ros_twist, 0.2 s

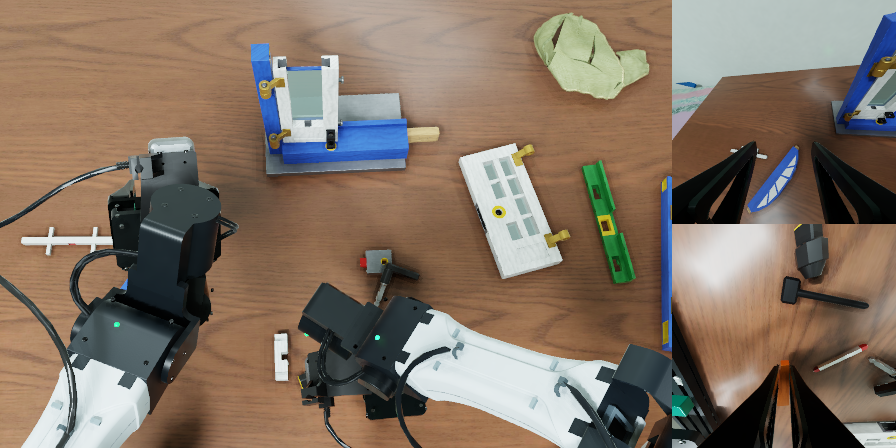R 146 -27 36, 0 -2 -100, 99 10 0, 10. L 326 224 210, 82 27 -51, 17 -96 -22, 55. Camera 34 36 901, 34 0 -94, 0 -100 0

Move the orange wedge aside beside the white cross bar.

right_twist: {linear: {x: -0.003, y: -0.003, z: -0.023}, angular: {x: -0.02, y: 0.00, z: 0.00}}
right_gripper: {position: 0.000}
left_twist: {linear: {x: 0.000, y: 0.000, z: 0.000}, angular: {x: 0.00, y: 0.00, z: 0.00}}
left_gripper: {position: 0.054}
